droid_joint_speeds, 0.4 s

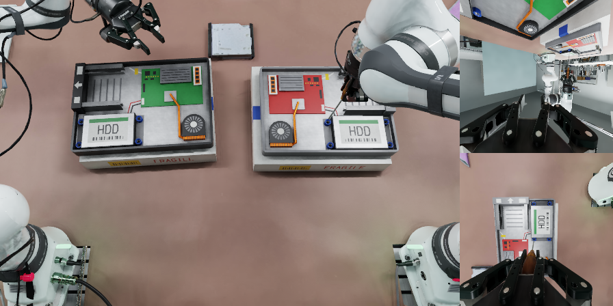R joints 25 -17 11 -141 3 125 124, 357 -264 260, 0 0 -100, -100 -2 0, 24. L joints 31 51 -54 -93 -36 83 -61, 455 203 328, -71 -71 -4, 71 -71 0, 40. Camera -95 19 1042, 35 0 -94, 0 -100 0

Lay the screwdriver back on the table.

[0.00, 0.00, 0.00, -0.01, 0.00, 0.02, 0.00, 1.00, 0.00, 0.00, 0.00, 0.00, 0.00, 0.00, 0.00, 0.55]
